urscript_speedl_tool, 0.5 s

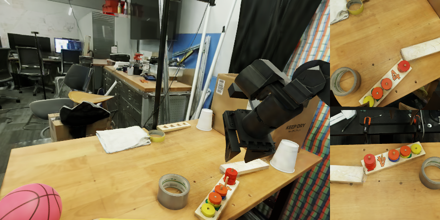R 208 242 390, -10 78 61, 99 3 12, 51. Camera 409, 3 32 95, 100 -10 0

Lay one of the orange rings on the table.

speedl(in_tool([-0.040, -0.042, 0.076, -0.21, -0.23, 0.53]), a=5)
rq_move(79)
